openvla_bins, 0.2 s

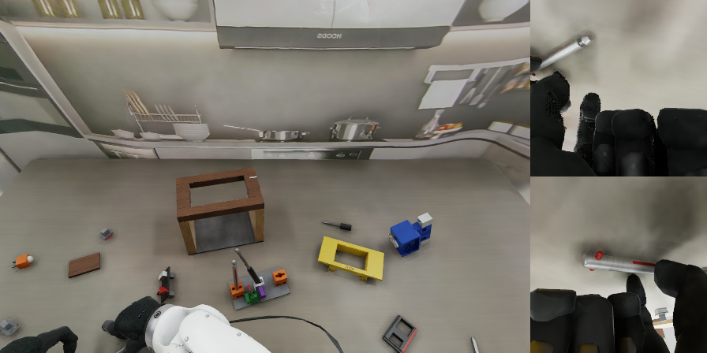R -289 342 622, -50 84 21, 54 49 -68, 19, tips -17 -135 175, -16 -166 176, -15 -132 119, 0 -126 108, 13 -127 98. L -356 332 557, 71 30 63, -55 -33 77, 20, tips -8 140 187, -8 170 181, -9 142 118, 2 139 106, 16 129 87. Camera 694, 1 -72 -69

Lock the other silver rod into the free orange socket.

128 127 127 128 128 128 33 130 126 127 128 129 127 128 128 128 128 128 128 128 128 128 128 128 128 128 128 128 56 128 128 128 128 128 128 128 128 128 128 128 128 128 128 128
